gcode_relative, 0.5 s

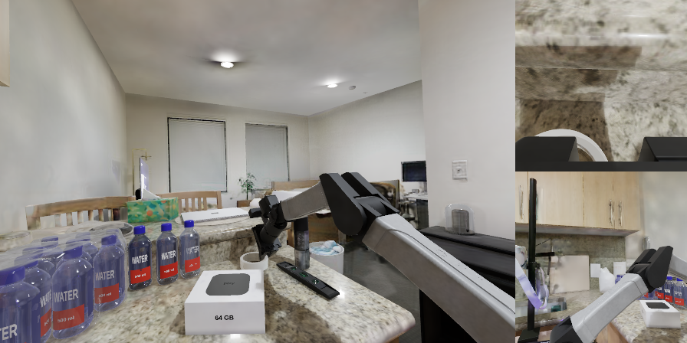R 622 -200 16, 72 -24 -65, -31 -95 0, 13. Camera 108 322 323, 71 -70 2, -70 -71 -3

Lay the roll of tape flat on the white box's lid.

G91 G1 X-1.3 Y1.8 Z76.2 A-1.1 B-3.7 C0.9 S0.0
